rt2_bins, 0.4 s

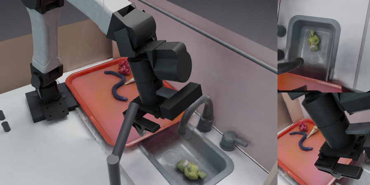R 190 -327 102, 18 -26 -95, -96 -26 -11, 72. Camera -44 -704 557, 36 69 -63, 88 -47 0

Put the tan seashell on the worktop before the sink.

0 137 172 125 111 128 178 6
